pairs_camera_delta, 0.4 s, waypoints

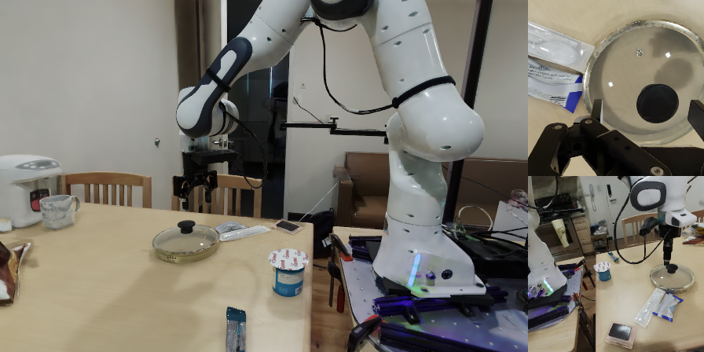R -207 91 831, -2 97 22, -63 16 -76, 81. Camera 420, 2 -97 -23

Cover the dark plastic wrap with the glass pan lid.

position x=-28 y=+16 z=-7 rotation rx=-0.1 ry=-0.2 rz=-0.4 grip=-1
